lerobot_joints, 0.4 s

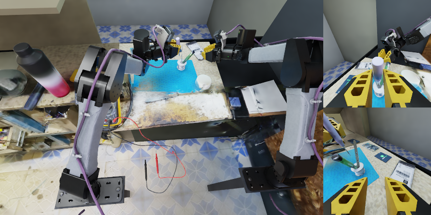R joints 0 140 96 12 -54 -23, 585 -178 84, 50 81 -31, 84 -54 -6, 31. L joints -21 143 97 45 47 2, 550 -25 149, 38 -92 -1, -92 -38 -3, 17. Camera -28 101 584, 51 -6 -86, -7 -100 3
{"right_j1.pos": -0.4, "right_j2.pos": 139.7, "right_j3.pos": 96.1, "right_j4.pos": 12.1, "right_j5.pos": -54.4, "right_j6.pos": -23.3, "right_grip.pos": 34, "left_j1.pos": -20.8, "left_j2.pos": 143.4, "left_j3.pos": 97.5, "left_j4.pos": 44.8, "left_j5.pos": 47.0, "left_j6.pos": 2.4, "left_grip.pos": 18}

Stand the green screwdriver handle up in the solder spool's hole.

{"right_j1.pos": -0.8, "right_j2.pos": 136.4, "right_j3.pos": 96.6, "right_j4.pos": 9.7, "right_j5.pos": -55.1, "right_j6.pos": -24.4, "right_grip.pos": 34, "left_j1.pos": -21.1, "left_j2.pos": 144.8, "left_j3.pos": 97.7, "left_j4.pos": 45.5, "left_j5.pos": 45.5, "left_j6.pos": 1.9, "left_grip.pos": 12}
